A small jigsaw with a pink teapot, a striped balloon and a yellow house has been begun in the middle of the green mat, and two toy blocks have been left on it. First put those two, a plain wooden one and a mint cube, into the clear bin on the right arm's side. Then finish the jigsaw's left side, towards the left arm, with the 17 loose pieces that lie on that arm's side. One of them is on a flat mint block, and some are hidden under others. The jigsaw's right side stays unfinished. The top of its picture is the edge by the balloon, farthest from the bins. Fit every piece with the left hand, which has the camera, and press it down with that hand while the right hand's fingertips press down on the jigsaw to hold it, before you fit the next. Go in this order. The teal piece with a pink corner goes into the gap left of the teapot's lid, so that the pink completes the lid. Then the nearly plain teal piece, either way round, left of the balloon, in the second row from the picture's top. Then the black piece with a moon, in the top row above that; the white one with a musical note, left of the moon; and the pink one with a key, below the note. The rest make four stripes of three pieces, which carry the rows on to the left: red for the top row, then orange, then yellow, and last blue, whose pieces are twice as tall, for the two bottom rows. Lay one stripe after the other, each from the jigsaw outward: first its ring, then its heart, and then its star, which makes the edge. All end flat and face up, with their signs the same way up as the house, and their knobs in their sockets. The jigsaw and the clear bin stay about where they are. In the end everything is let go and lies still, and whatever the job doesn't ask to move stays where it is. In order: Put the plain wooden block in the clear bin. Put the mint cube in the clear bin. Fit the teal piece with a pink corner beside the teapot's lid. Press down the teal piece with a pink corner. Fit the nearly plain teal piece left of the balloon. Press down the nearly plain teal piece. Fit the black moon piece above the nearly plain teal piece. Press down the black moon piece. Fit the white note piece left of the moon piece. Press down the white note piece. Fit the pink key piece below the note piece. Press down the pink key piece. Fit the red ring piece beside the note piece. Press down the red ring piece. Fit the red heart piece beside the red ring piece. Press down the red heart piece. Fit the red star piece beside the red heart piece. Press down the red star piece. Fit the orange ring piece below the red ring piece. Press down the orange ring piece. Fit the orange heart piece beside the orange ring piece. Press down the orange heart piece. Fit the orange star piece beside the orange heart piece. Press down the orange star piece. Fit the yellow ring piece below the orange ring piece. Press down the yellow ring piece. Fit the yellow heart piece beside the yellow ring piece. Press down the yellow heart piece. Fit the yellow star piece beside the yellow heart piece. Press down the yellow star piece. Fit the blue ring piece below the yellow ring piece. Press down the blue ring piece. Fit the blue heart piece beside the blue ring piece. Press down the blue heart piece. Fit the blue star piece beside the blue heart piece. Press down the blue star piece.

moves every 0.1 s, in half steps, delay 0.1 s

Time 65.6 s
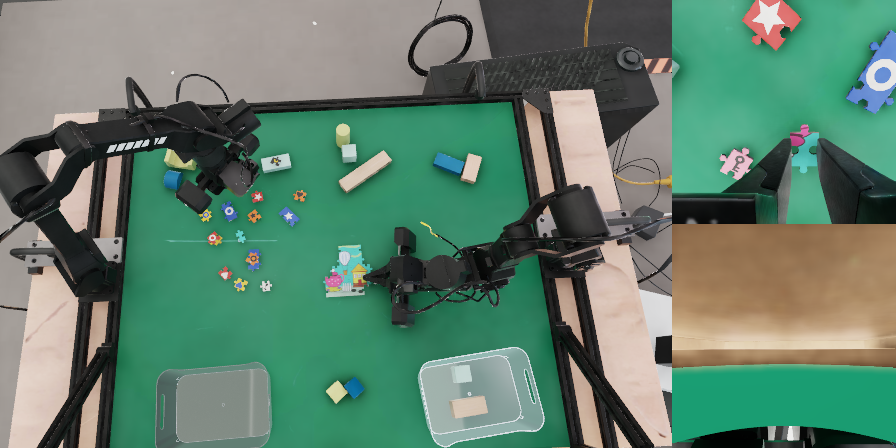C573 R511740295409542506493500400000 L441737345500600502441502419013

R506512502 L575494476500530500490
R506512502 L609494456500544500490
R508512500 L632494433500554500490
R508514498 L639498409500560502490
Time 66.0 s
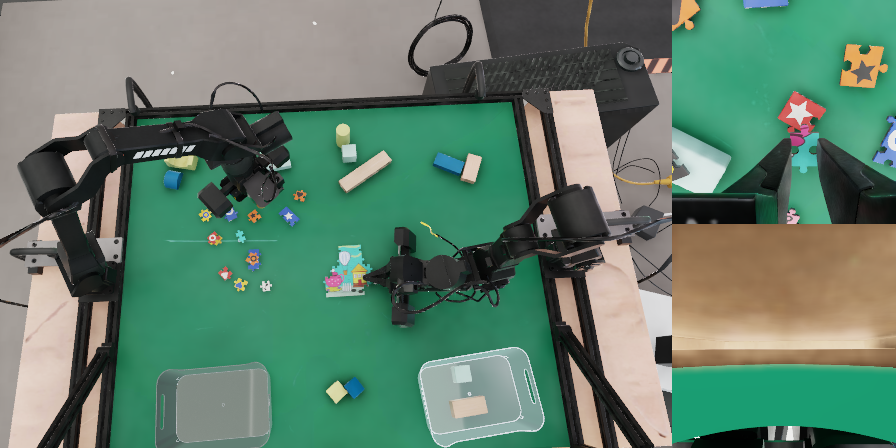C573 R511740295409542506493500400000 L458736339501600502424502435013

R506512502 L638502385500562500490
R508512500 L625508369500562500490
R506512502 L606512364500558500490
R506512500 L581512374500548500490
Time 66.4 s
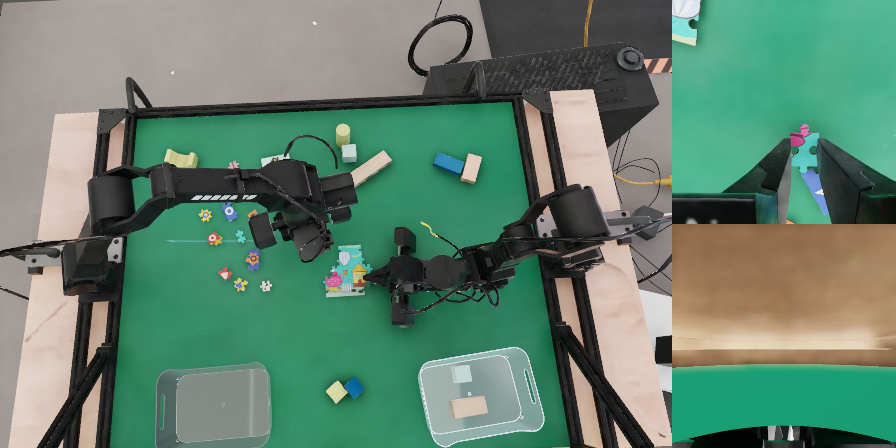C573 R511740295409542506493500400000 L484737316501600502404502472013

R508512502 L554512399500538502490
R508512500 L530508434500522502490
R506512500 L512502473500510500490
R506512500 L502502496
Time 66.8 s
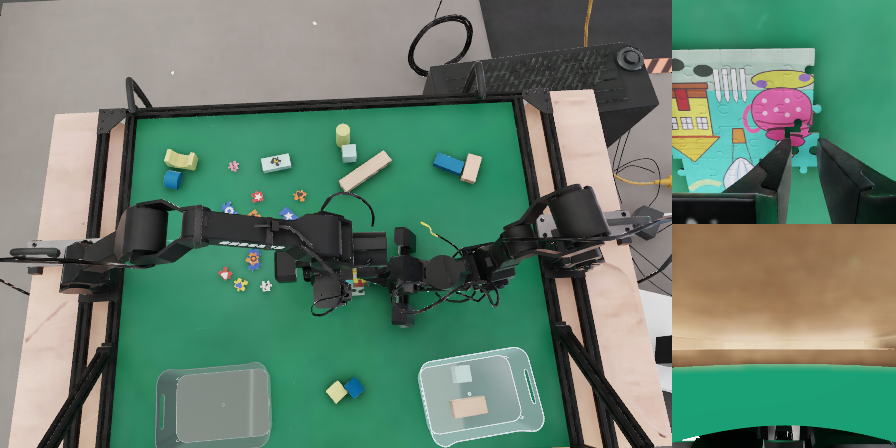C573 R511740295409542506493500400000 L494739298501600502400501495013

R508512502
R508512500
R506512500
R506512500
R506512502
R506512502
R508512502
R508512502
R508514500
R506512500
R508514500
R506510500
R506512502
R506512500 L502502502500498500490
R506512500 L504506502
R506512500 L504504502
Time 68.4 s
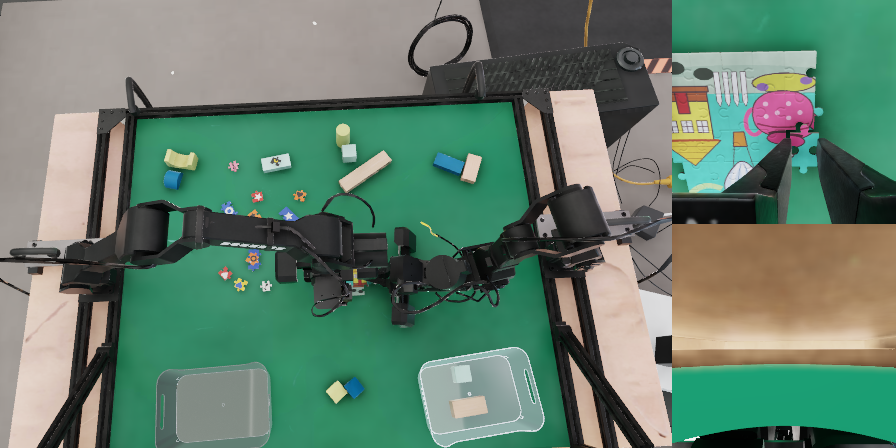C573 R511740295409542506493500400000 L494740298500600502400501495013

R506512502
R508512502
R508512502
R508512500
R508514500
R506512500
R506512502
R508512500
R508512500
R506512500
R508514500
R506512500
R508512500 L500500498500498500514
R506512502
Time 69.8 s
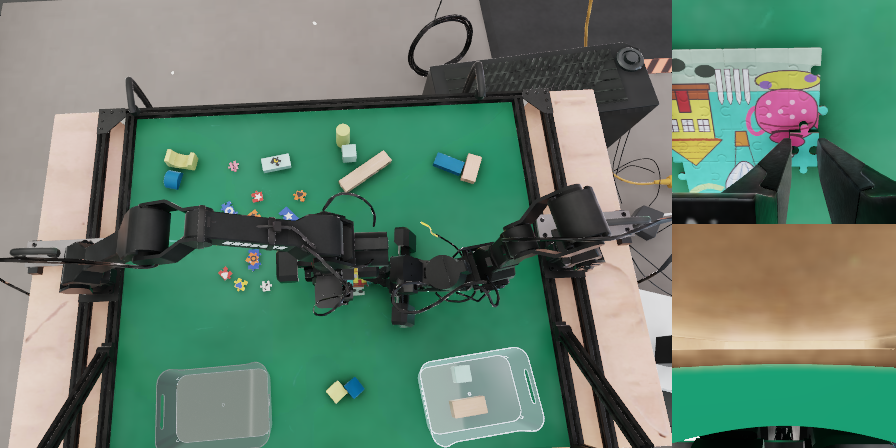C573 R511740295409542506493500400000 L494740298501600501400501494014

R506512500
R506512502 L500500500500500500491
R508512500 L500500500500500500490
R508512502 L500500500500500500493
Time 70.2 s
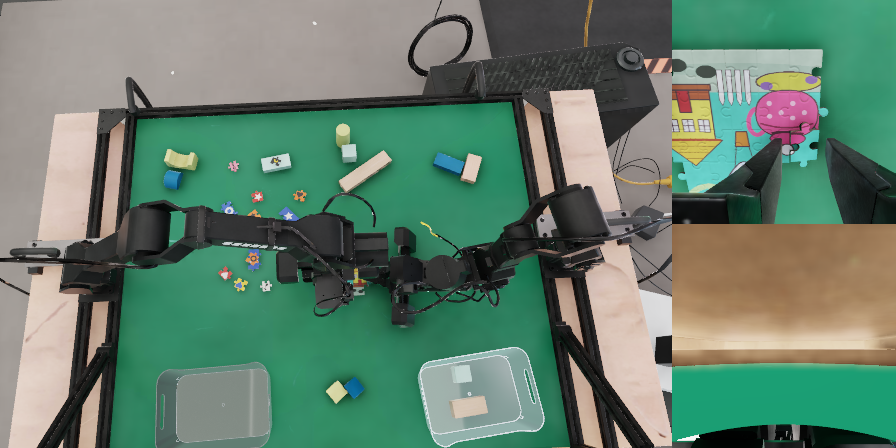C573 R511740295410542506493500400000 L494740298501600501400501493020

R506512500
R506512500
R506510502
R506512502 L500496502
R506512502 L498494502
R506512500 L500494500500500500484
R508512500 L504498500500500500484
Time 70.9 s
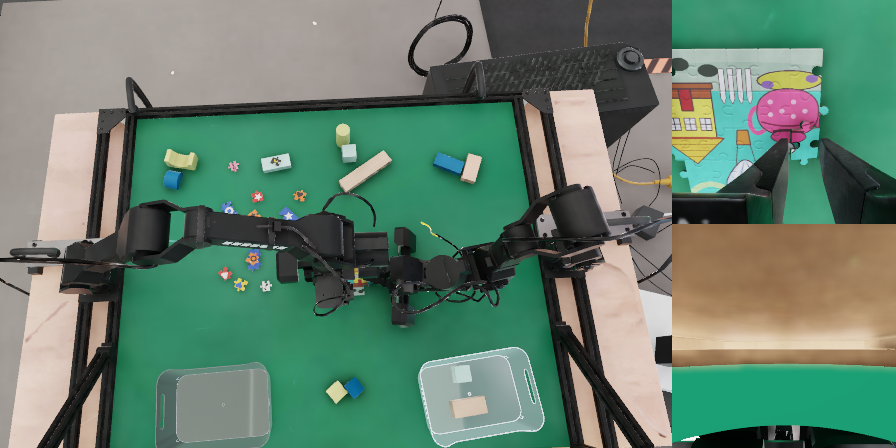C573 R511740295409542506493500400000 L494740298501600501400501493011

R508514500 L502502502500500500494
R506512502 L498508502
R506512502 L496510502
R508512500 L498510500
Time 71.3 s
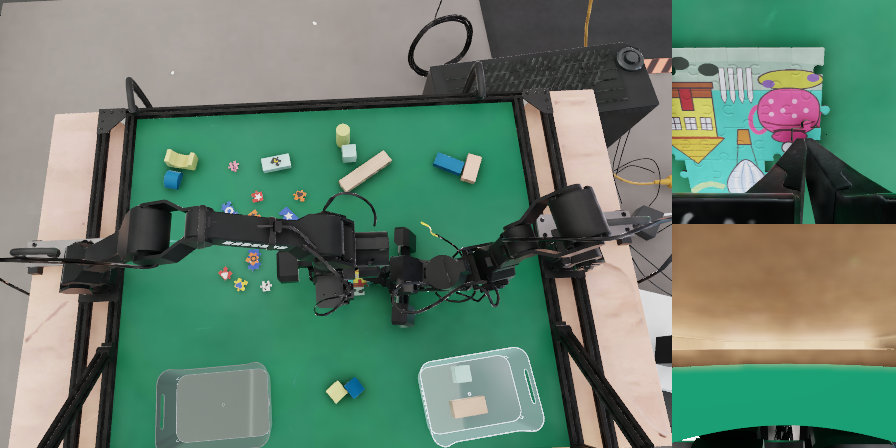C573 R511740295409542506493500400000 L495740299501600501400501493000

R508512500 L496510500
R506512500 L496512500
R506510500 L494514500
R506512502 L494514500
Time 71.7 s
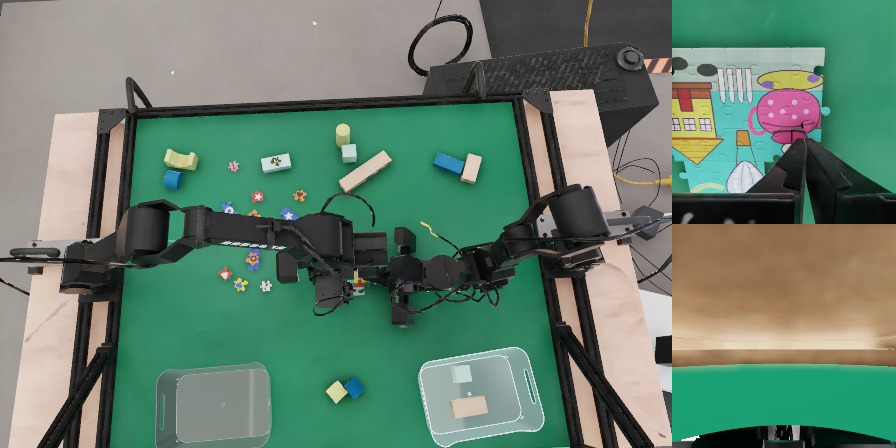C573 R511740295409542506493500400000 L494741299502600502400502493000

R506512500 L496512500
R506512502 L496510500
R508512500 L496510500
R508512502 L494512500
R508514500 L496510500
R506510500 L496508502
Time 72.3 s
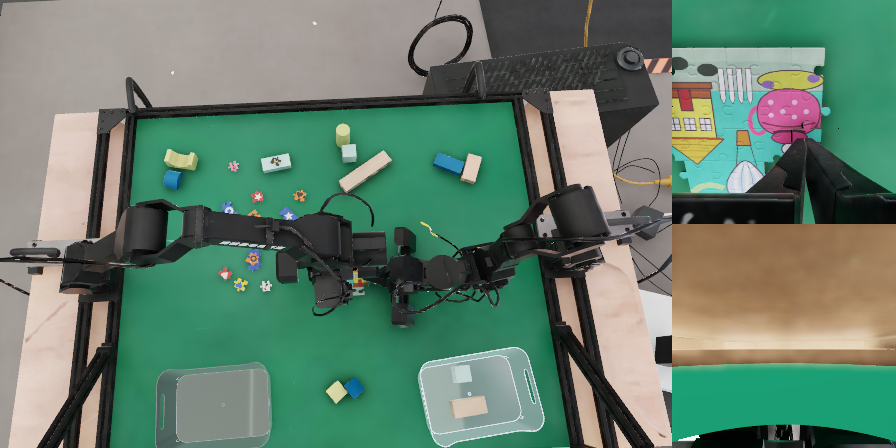C573 R511740295410542506493500400000 L494741299502600502400503493000

R506512500 L496510500
R506512500 L496510500
R506512502 L494510500
R508514502 L496510500
R508512500 L498504500
R506512500 L498498500
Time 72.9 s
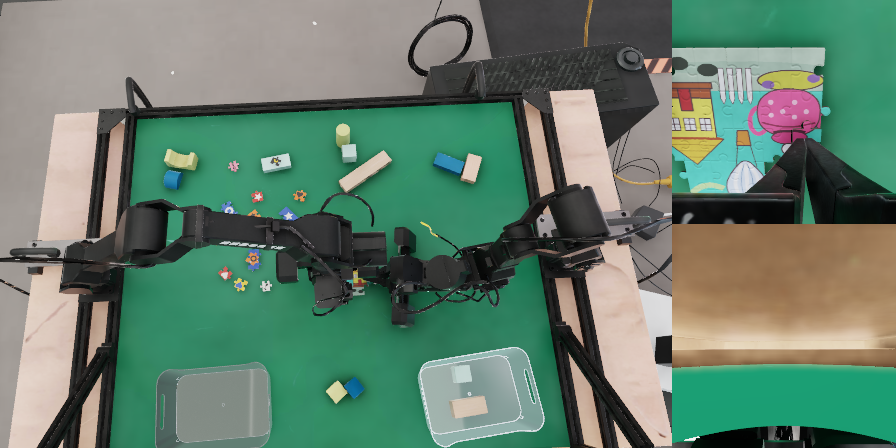C573 R511740295409542506493500400000 L494741299502600502400502493000

R506512502 L500500504
R508512502 L502504504
R508512502 L500508504
R506512500 L496512500
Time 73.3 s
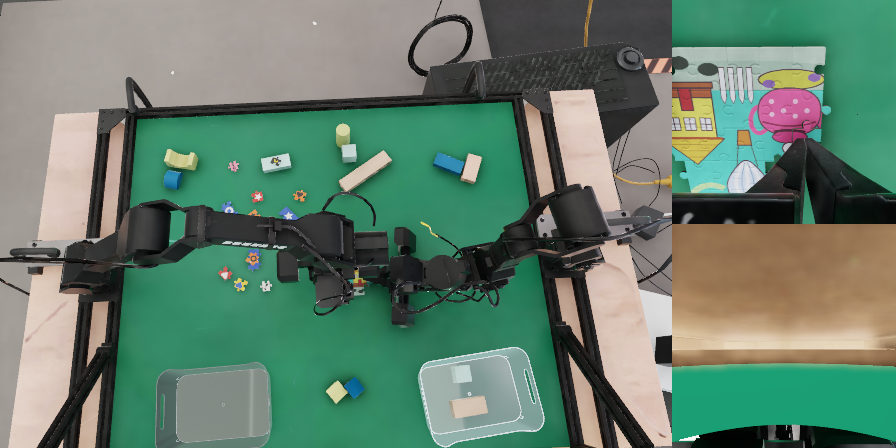C573 R511740295410542506493500400000 L495741299501600501400501494000

R506512500 L494510500
R506512500 L496508500
R508512500 L496506502
R508512502 L496508500
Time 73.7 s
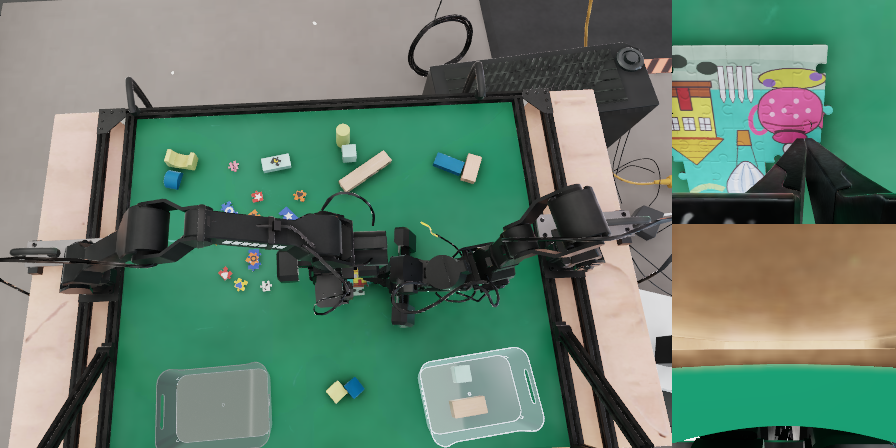C573 R511740295409542506493500400000 L495741299502600501400502494000

R508514502 L496508500
R506512500 L496508500
R506512500 L498506500
R506512500 L496506500
R508512502 L496508502
R506512502 L498506500
R506512502 L496506502
R506512502 L496506500
R508512500 L496508500
R508512500 L500498500
R506512500 L502488500
R506512502 L498478500500500500523
R506512502 L496470502502498500523
